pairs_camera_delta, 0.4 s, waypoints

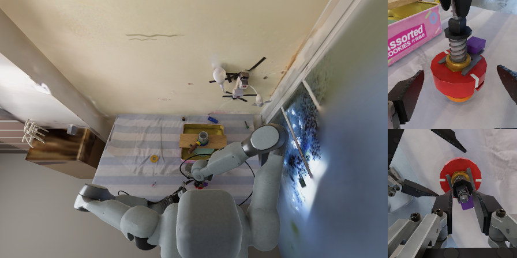R 34 321 1142, 3 43 90, 41 -83 38, 25. L 19 363 1199, 79 -32 53, 55 75 -37, 78. Camera 1293, -1 -43 -90

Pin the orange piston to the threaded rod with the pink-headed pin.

R: position x=+1 y=-5 z=-12 rotation rx=-0.1 ry=-0.1 rz=+0.1 grip=+2 | L: position x=-135 y=+1 z=-33 rotation rx=-0.2 ry=-2.7 rz=-4.0 grip=+1
